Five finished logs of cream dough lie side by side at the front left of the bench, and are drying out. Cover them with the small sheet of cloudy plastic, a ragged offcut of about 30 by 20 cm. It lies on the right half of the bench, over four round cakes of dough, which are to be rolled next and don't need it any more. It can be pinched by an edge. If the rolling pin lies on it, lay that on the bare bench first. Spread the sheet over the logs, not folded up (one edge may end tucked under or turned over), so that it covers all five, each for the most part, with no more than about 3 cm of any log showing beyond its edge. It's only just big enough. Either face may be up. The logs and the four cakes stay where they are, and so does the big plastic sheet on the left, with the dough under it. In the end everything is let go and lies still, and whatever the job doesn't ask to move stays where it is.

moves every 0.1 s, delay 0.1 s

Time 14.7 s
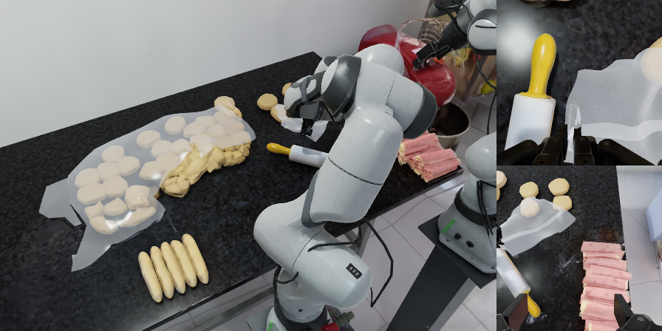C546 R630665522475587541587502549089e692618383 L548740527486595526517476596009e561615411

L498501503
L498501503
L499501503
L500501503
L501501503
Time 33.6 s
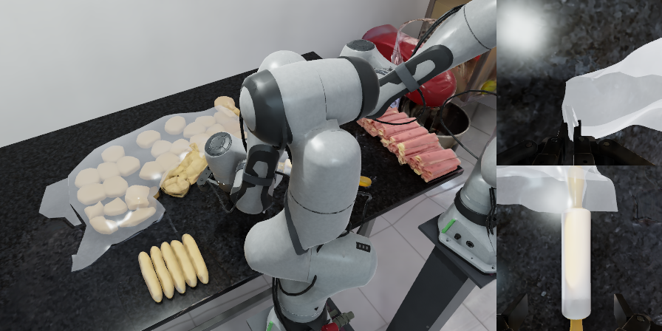C546 R560723492489599503526500597089e652592441 L497749453517595525551470581009e523594383

R483551506498500492500
R482552506498500492500
R483547506499500493500
R484545505499501495500
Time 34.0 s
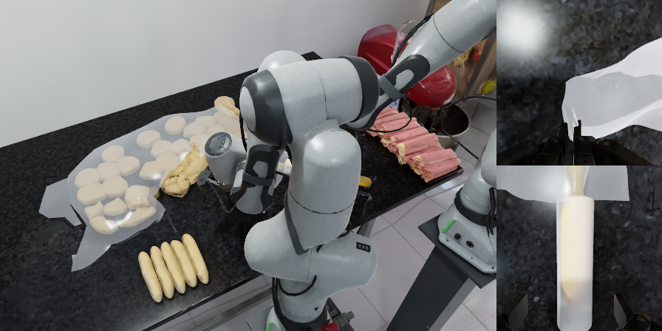C546 R559737493497600500525501597089e641595449 L497749453517595525551470581009e523594383

R485541504500501497500
R487536504
R489530503
R490525503501501499486
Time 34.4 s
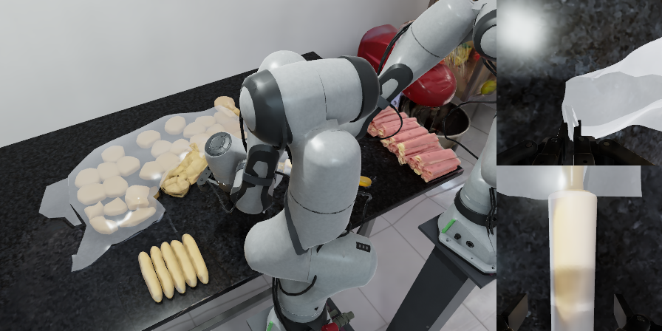C546 R558747493500600499525501597089e633599455 L497749453517595525551470581009e523594383

R490522503501501500486
R491519503501501500489
R492518503
R492517503
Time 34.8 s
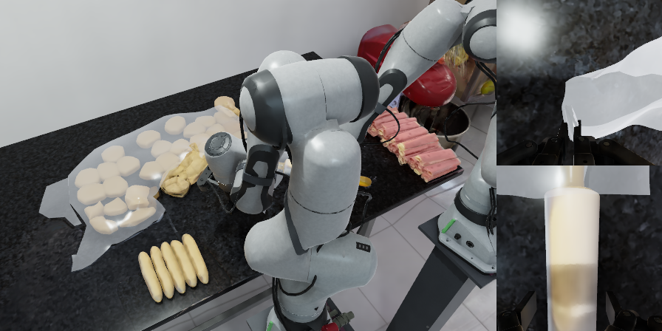C546 R557752493499600499525501597075e629601457 L497749453517595525551470581009e523594383

R492517503
R493517503
R493515504
R493512504501501499460
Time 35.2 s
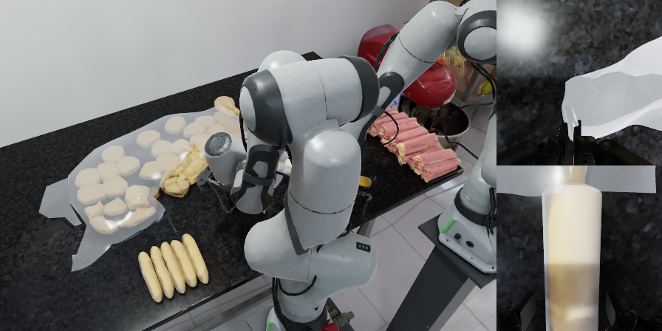C546 R557755493499600499525501597075e627602459 L497749453517595525551470580009e523594383

R493509503501501499460
R493507503501501499460
R493507503501500499460
R493507502501500499460
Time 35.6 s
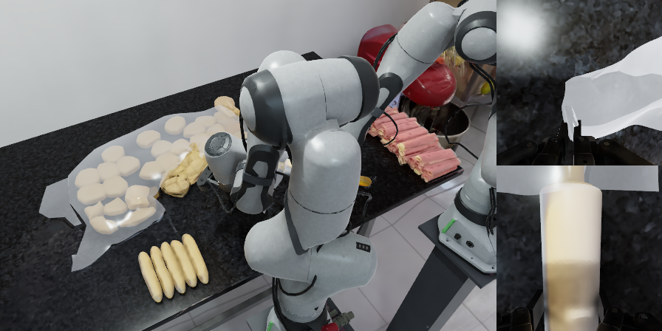C546 R557755494499600500525501597059e627603459 L497749453517595525551470580009e523594383

R493507502500500499460
R495507501500501499460
R497507500
R500507499
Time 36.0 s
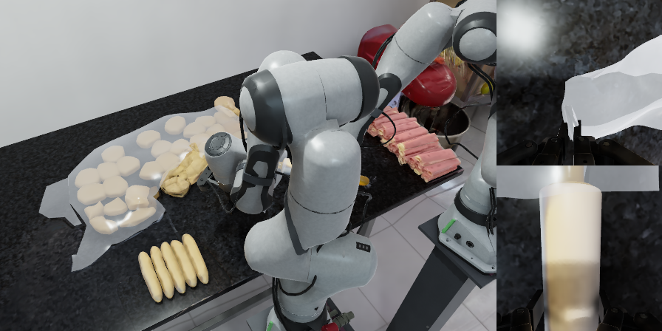C546 R556755494499600501526500597059e626603460 L497749453517595525551470580009e523594383

R501507498
R501507498
R501507498
R501507498
R501507498
R501507498
R501507498
R501507498
R501507498
R501507498
R501507498
R501507498
R502507498
R502507498
R502507498
R509505499
R517504500 L500500499
R524502501 L499500498
R531501502 L499500498
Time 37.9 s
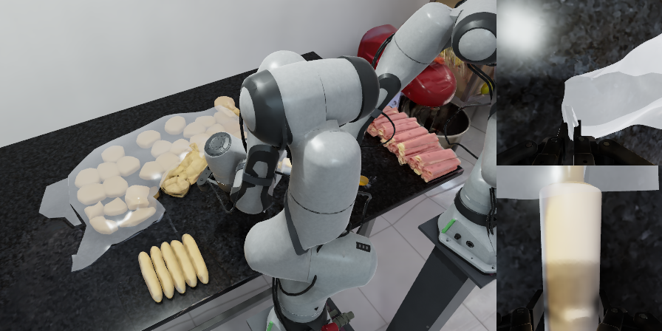C546 R555755495499600501526499597059e626603460 L497749453517595525551470580009e523594383

R536500506 L498500496
R538499509499501499490 L496501494
R500500500500500500490 L500500500
R500500500 L500500500
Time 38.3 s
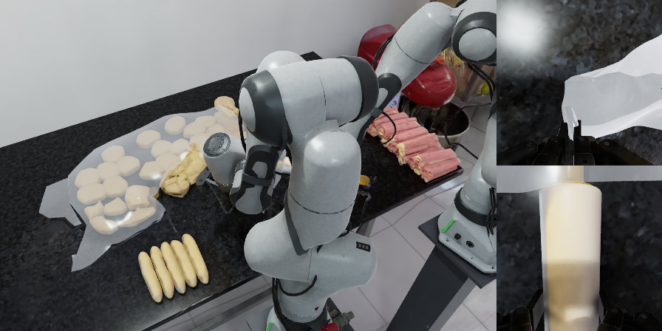C546 R557756496499600501527499596059e626603460 L496749452517595525551470580009e523594383

R496500497
R493501493
R494500493
R495500493
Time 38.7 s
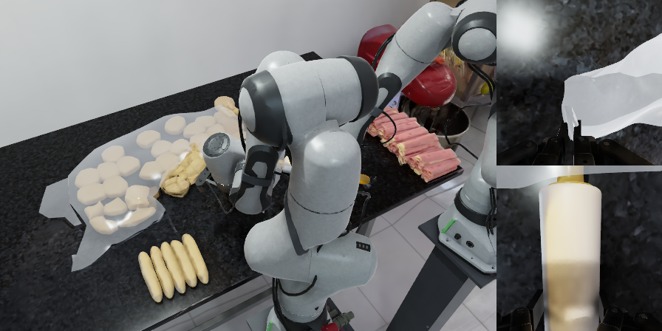C546 R556756496499600501527499596059e626603460 L496749452517595525551469580009e523594383

R497500494
R498500495
R498500495
R498500495
R499494495
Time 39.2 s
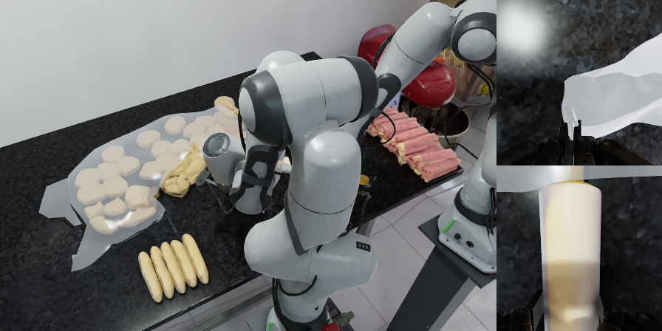C546 R556756496499600501527499596059e626603460 L496749452517595525551469580009e523594383

R501488496
R507486496
R514484497
R522484498 L499500499
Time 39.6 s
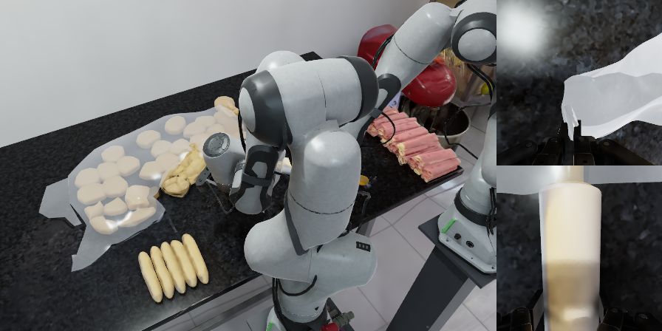C546 R555756495499600501527499596059e626603460 L496749452517595525551469580009e523594382

R530485498
R532485504500501500490 L496500497
R532485510500502500490 L494500495
R526485519500503501490 L491500492499500499491
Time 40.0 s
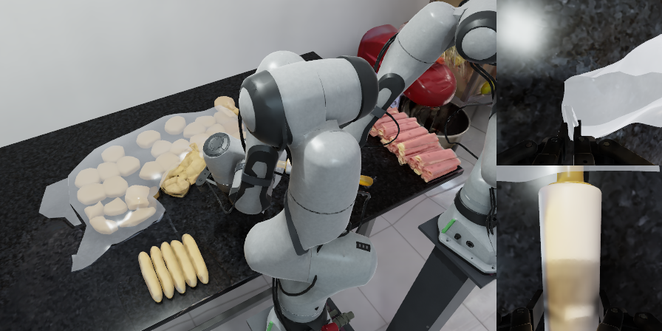C546 R560756495501600501528499596059e627602459 L496749452517595525551470580009e523594382

R521485525500503501490 L488501489499501498491
R516485529499503501490 L486501487499501497491
R512485529499503501490 L485500486499501497491
R502486525 L485500487499502497491
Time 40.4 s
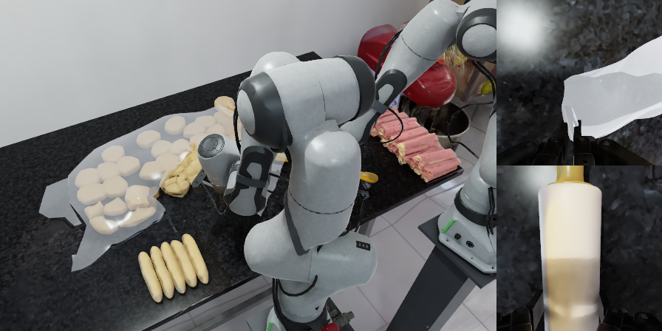C546 R565755501501600501533499595059e629602461 L494750450519595523552470580009e522594382

R494487521 L486500488499502497491
R487490514 L487500490499502497491
R485492510 L488500491499503497491
R486493508 L489500493499503498491
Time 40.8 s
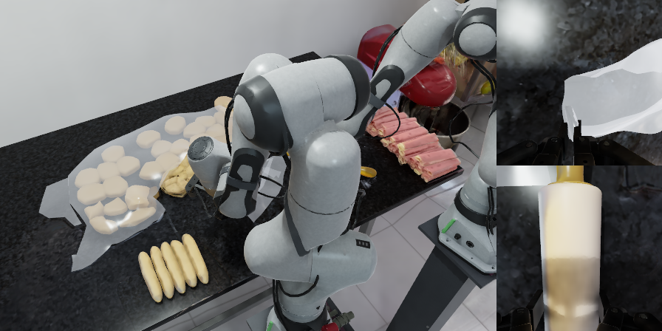C546 R564754506501600501535498594059e629603462 L491750447522595522552470580009e520594381

R490492505 L491500495
R493494503 L492501495
R495496501 L492501495
R497495500 L493501495
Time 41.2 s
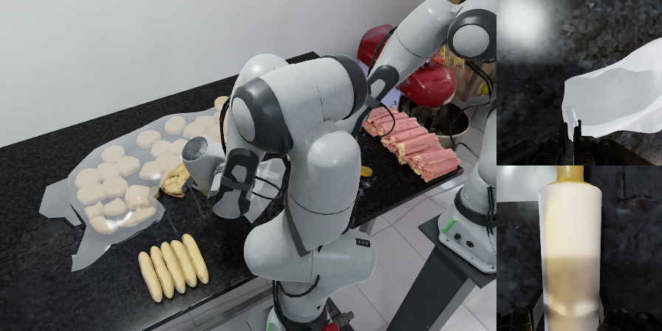C546 R561756508501600501535498594059e627604464 L489749446524595521552469579009e519594381

R497497500 L493501495
R498500500 L493501495
R498500499 L493501496
R498500499 L494501496
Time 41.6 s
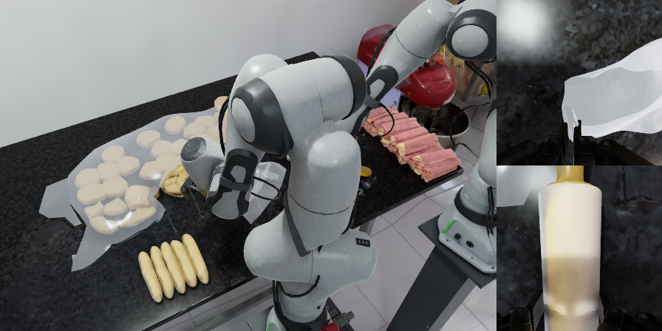C546 R561756508501600501535498594059e627604464 L489749445524595521552470580009e519594381

L494501496
L495501497
L495501497
L496501498
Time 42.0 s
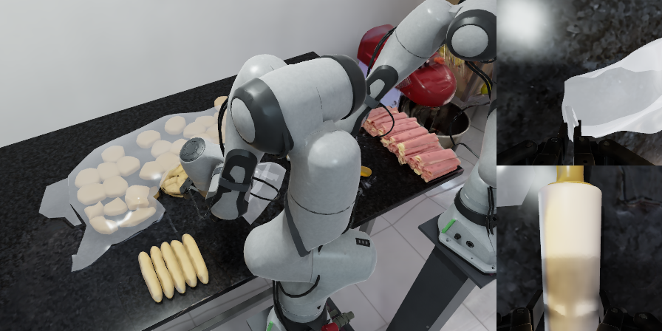C546 R561756508501600501535499594059e627604464 L488749445524595521553469579009e519594381

L497501498
L498501499
hold
hold
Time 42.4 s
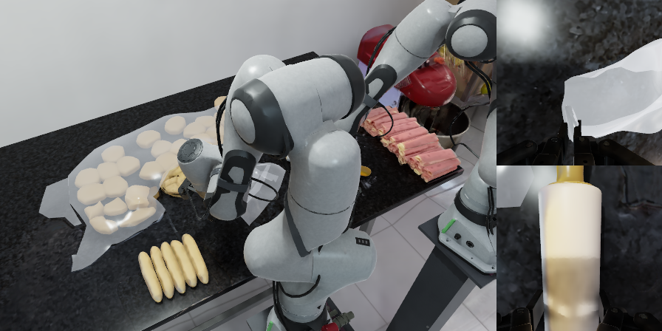C546 R560756508500600500534500594059e627604464 L487749444524595521553469579009e519594380

hold
R498500496
R494501493
R494501494500501500530
R496501495500501500530
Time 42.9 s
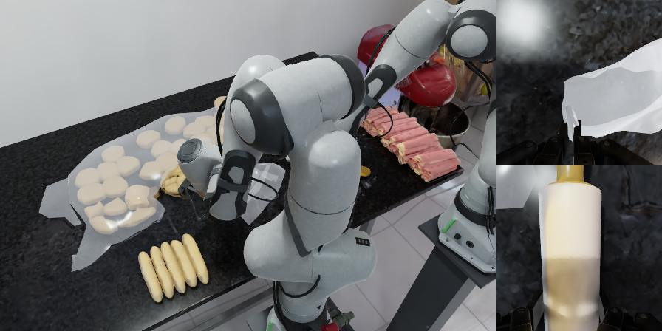C546 R560756508500600500533500594059e626605464 L487749444524595521553469579009e519594380

R498501497500501500530
R500499499500502500522
R500497501501502500513
R500496502
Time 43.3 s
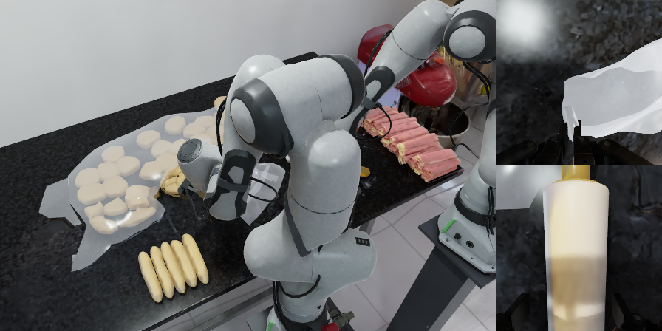C546 R559757506500600499532501595087e625605464 L487750444524595520553469579009e519594381

R501496502
R501496501
R502497501
R502497501
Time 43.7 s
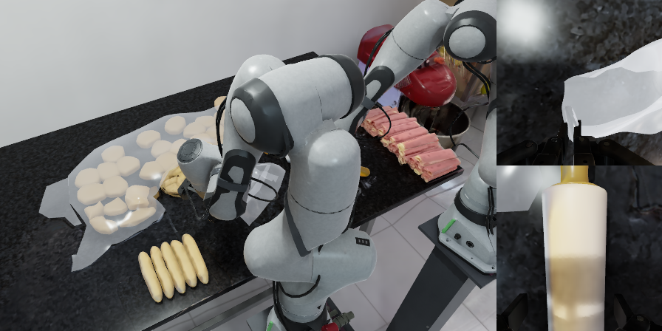C546 R558757506500600499533501594089e625605464 L487750444524595520553470579009e519594381

R502497501
R502497501
R502498500
R503476500
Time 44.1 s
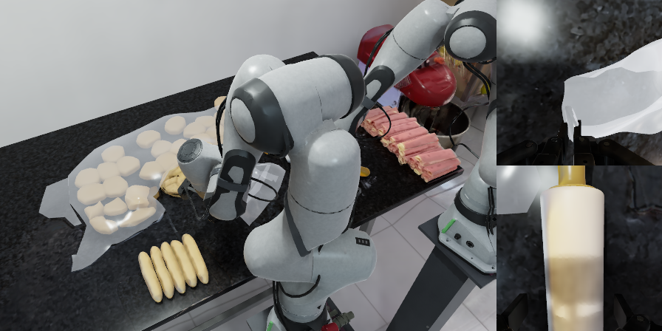C546 R558756507500600500534500594089e626605464 L487750444524595520553469579009e519594381

R503454499
R501438496496502502500
R497430493491504505500
R493433489486506509500
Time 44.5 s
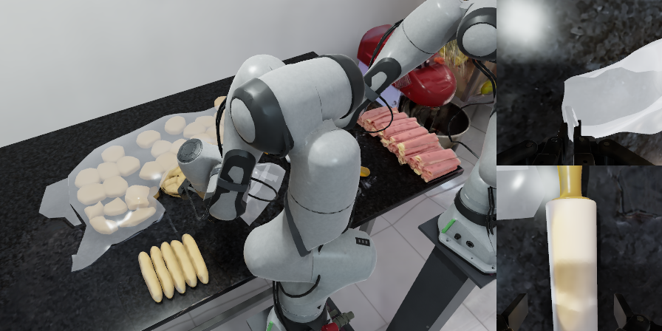C546 R557745507499600499536501593089e631601460 L487750444524595520553469579009e519594381

R490439488482506512500
R488445489480507513500
R486448490479507514500
R483448490479507514500
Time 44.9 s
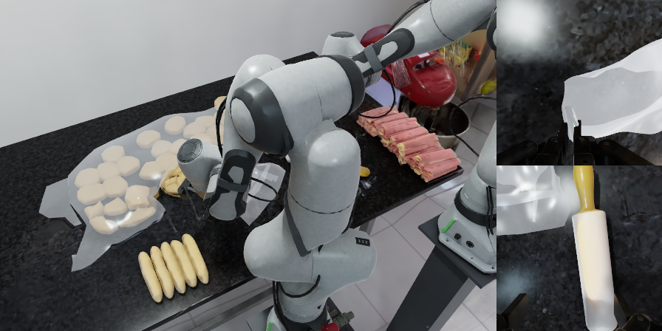C546 R555726504488598484545520587089e641595453 L487750444524595520553469579009e519594381

R481448490479507515500
R485463494485504511500
R490479498491501508500
R494492500496498505500
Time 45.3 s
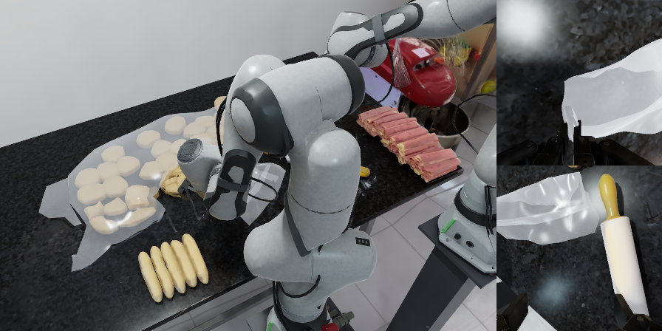C546 R551712501475592469549540578089e646594451 L487750444524595520553469579009e519594381

R495499500497498504500
R495500500498498503500
R496500500498498503500
R497501501498498502500
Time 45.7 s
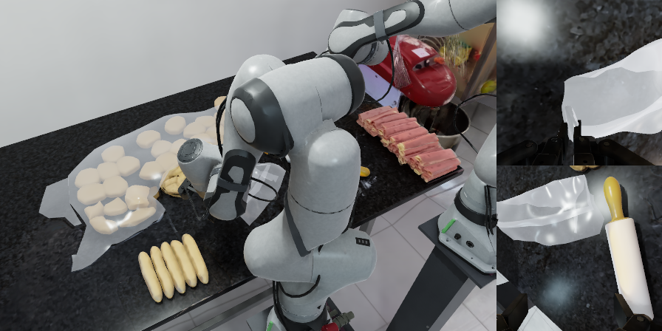C546 R551711501474591467548542577088e646594451 L487750444524595520553469579009e519594381

R497501502
R497502502
R497502502
R497501501
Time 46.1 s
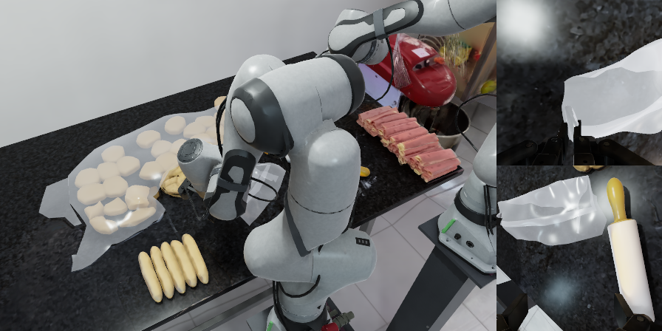C546 R550711501473590466546544577088e646594451 L487750444524595520553469579009e519594381

hold
hold
hold
hold
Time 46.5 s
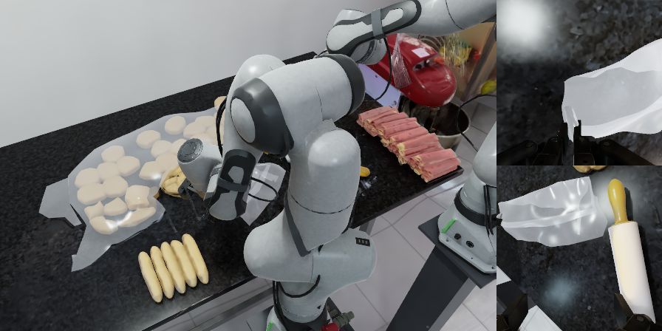C546 R550711501473590465546544577088e645594452 L487750444524595520553469579009e519594381

hold
L498488496496500503491
L495476493492501507491
L493464490490500510491
L492455488491500511491e503492430
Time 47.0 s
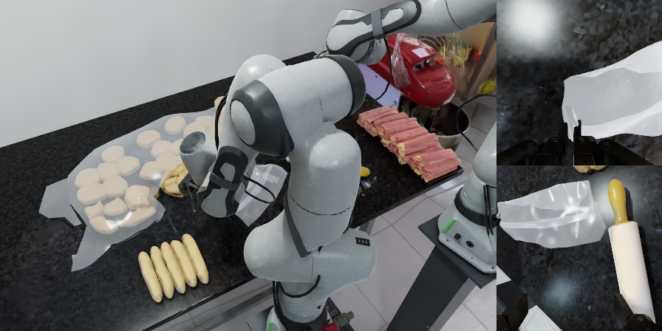C546 R549711501473590465546544577088e645594452 L486748443521597513556478579009e519593378

L495451486492499511491
L496450485492499511491
L498451486492499511491
L499453488491500511491
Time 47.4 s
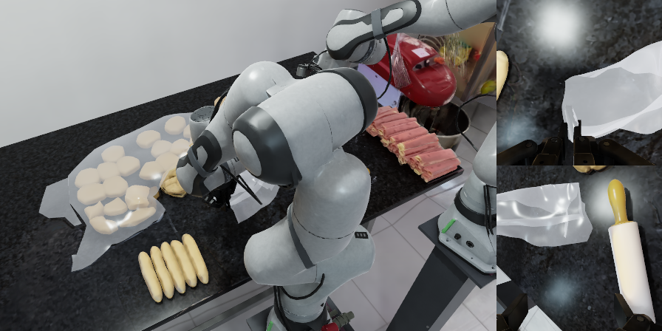C546 R549711501473590465546544577088e645594452 L483736441509600501559494580009e520591363

L498454491490501512491
L497454494489502512491
L496454496489502512491
L495454497489502513491
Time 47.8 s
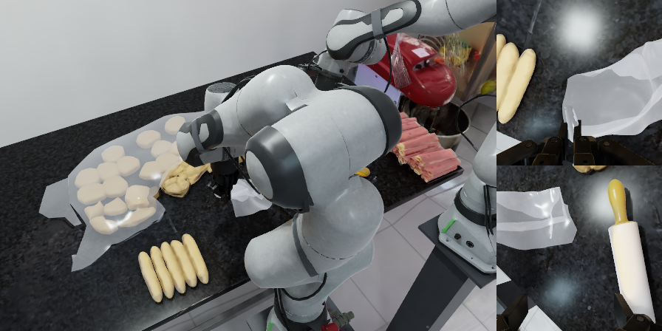C546 R549711501473590465546544577088e645594452 L484723439498599490561509579009e525591353

L494454497489502513491
L493455497489502513491
L493455498489502513491
L493455498489502513491
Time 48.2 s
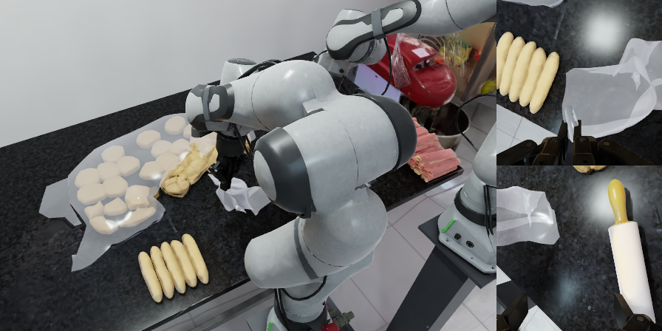C546 R549711501473590465546544577088e645594452 L483710438485597479561526575009e528592350

L494467499492501509491
L496480499495500506491
L496491499498500503491
L496497498
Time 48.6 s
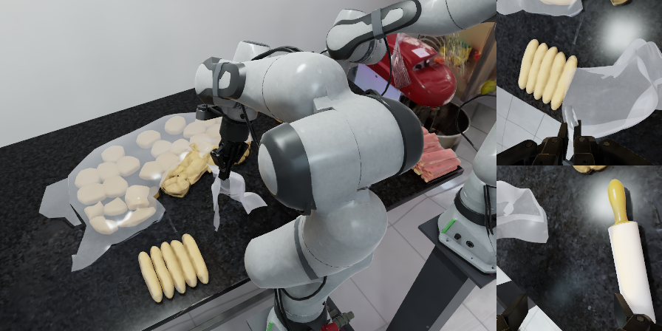C546 R549711501473590465546544577088e645594452 L483701438477593472560536572009e530592351

L496498498
L497498498
L497498499
L498498500
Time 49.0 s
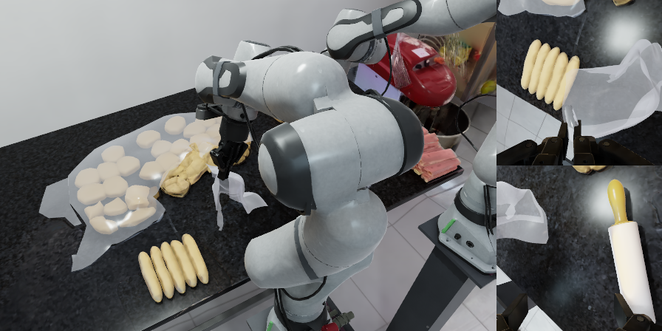C546 R550711501473590465546544577088e645594452 L482700438476593472560537571009e530592351

hold
hold
hold
hold
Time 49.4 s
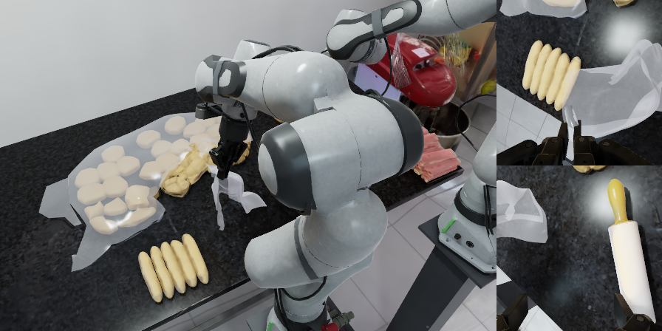C546 R550711501473590465546544577088e645594452 L482700438476593472559537571009e530592351

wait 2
L507494508496499503491
L513487517492498506491
L519483527489497509491
L523484535487497510491
L522489537486497510491
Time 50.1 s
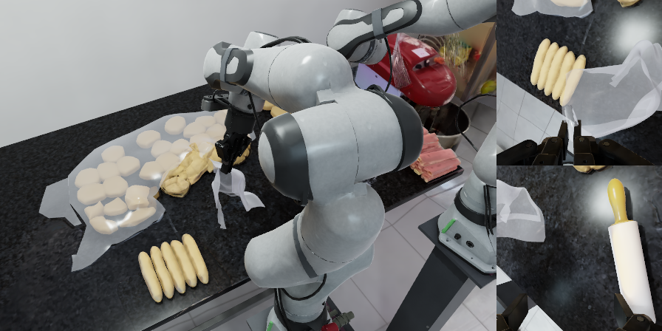C546 R550711501473590465546544577088e645594452 L485695441471589465555545570009e530591355

L518494535487497509491
L513497531488497507491
L507500523492498504491
L506500519493498503491
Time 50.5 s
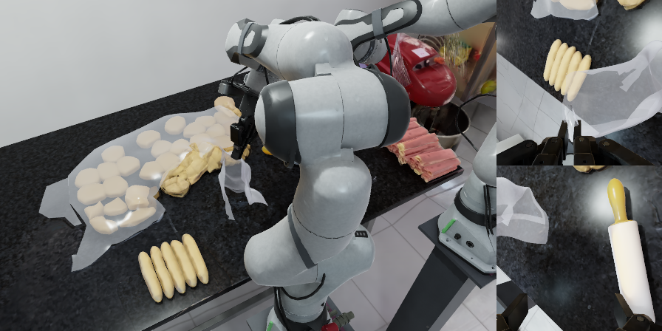C546 R550711501473590465546544577088e645594452 L491692449464582455549558566009e529591370

L505499516494499503491
L506498515495499503491
L507498514496499503491
L508499513496500503491
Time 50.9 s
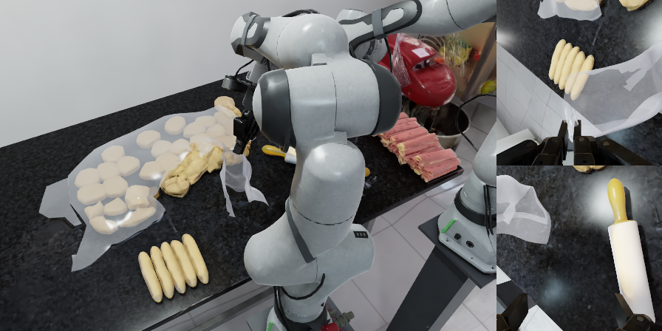C546 R550711501473590465546544577088e645594452 L492691453463578450546562563009e529592377

L507499513496500502491
L507500513496500502491
L506500511496500502491
L504501509497500501491
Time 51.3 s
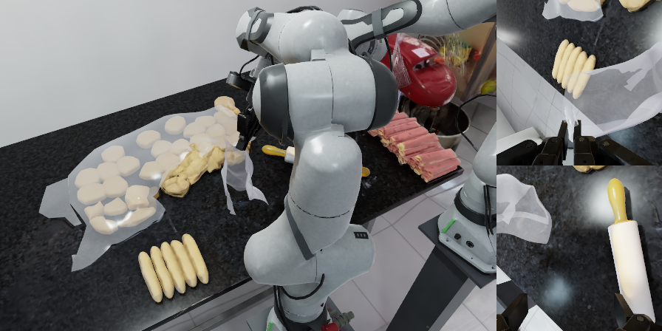C546 R550711501473590465546544577088e645594452 L494690455461576447544565561009e529593382

L503502506
L502502505
L501502503
L501502503
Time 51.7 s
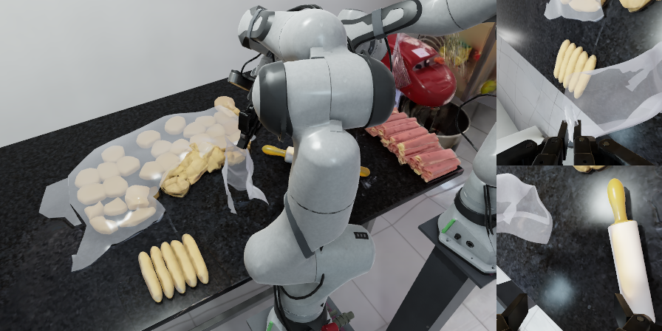C546 R550711501473590465546544577088e645594452 L495690456461575446543567561009e528594384

L501502503
L501502502
hold
hold
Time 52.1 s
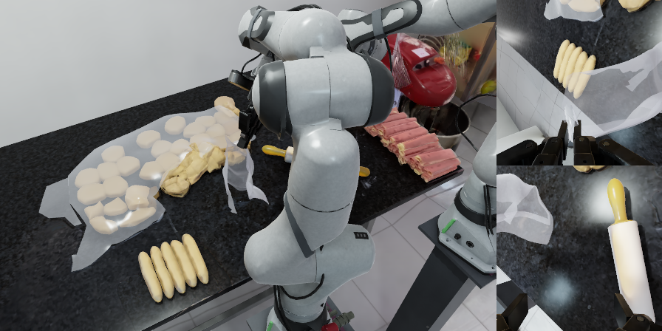C546 R550711501473590465546544577088e645594452 L495690457461574446544567560009e528594385

hold
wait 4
L500500500499506498491
L500500501498513495491
L500501502497519493491
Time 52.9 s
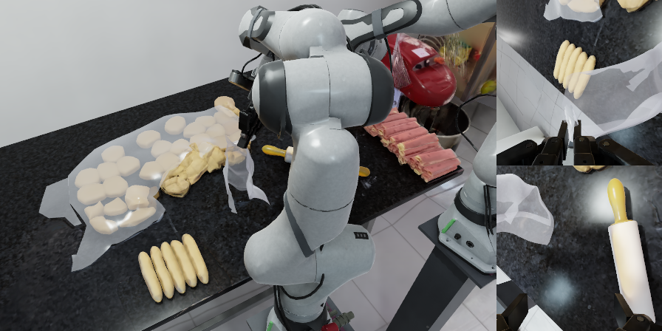C546 R550711501473590465546544577088e645594452 L495690457460574446545567558009e528594385

L500502502497522492491
L500503501498524491491
L499503499498524490491
L499503497499524490491
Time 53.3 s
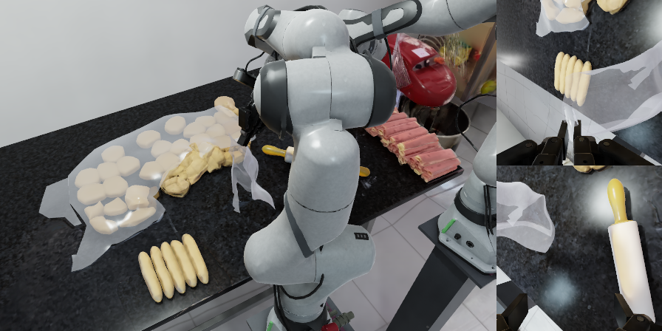C546 R550711501473590465546544577088e645594452 L495690460455574450560566545009e529594384

L498504497499525490491
L497505499498525490491
L497506501498525490491
L496508506496524490491
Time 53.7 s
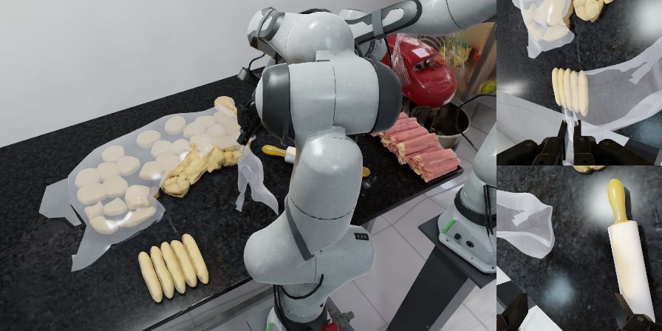C546 R550711501473590465546544577088e645594452 L494691461451577458574562527009e530593380

L494510509495524490491
L493512512495522490491
L492512512496520491491
L493512511496517492491
